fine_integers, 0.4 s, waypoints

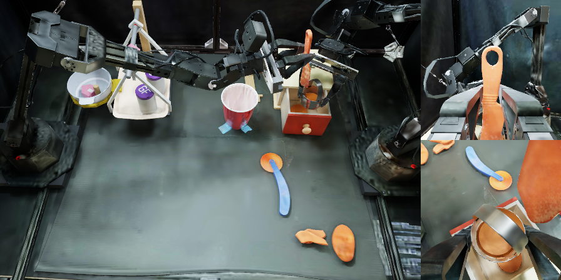R 131 -256 125, -68 38 -63, 51 86 -3, 55. L 130 -205 287, 21 -96 19, -98 -21 1, 19. Camera -427 -3 812, 52 1 -85, 3 -100 0
13118,-25578,12539,-6075,-21761,-2564,5537,12952,-20455,28722,12119,-9658,14501,1878

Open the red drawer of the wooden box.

13976,-25301,12777,-6055,-21891,-2846,4170,13623,-20439,29042,12053,-9724,14531,0
